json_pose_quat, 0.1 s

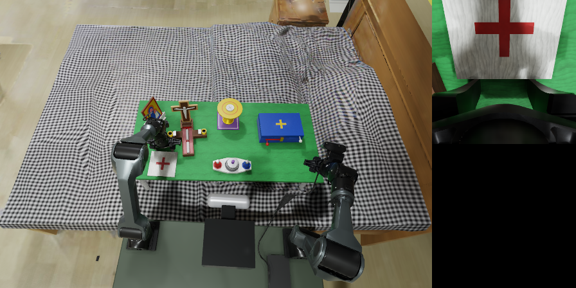R 268 -382 460, 51 -15 -85, 27 96 0, 56. L 396 272 280, 5 0 -100, -1 100 0, 65. Camera -138 21 1347, 47 1 -88, 5 -100 2
{"right": {"position": [0.268, -0.382, 0.460], "rotation": [0.271, 0.132, 0.953, -0.039], "gripper": 0.056}, "left": {"position": [0.396, 0.272, 0.280], "rotation": [0.024, -0.003, 1.000, 0.001], "gripper": 0.065}}

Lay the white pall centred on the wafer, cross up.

{"left": {"position": [0.384, 0.275, 0.279], "rotation": [0.015, -0.016, 1.000, 0.002], "gripper": 0.066}}
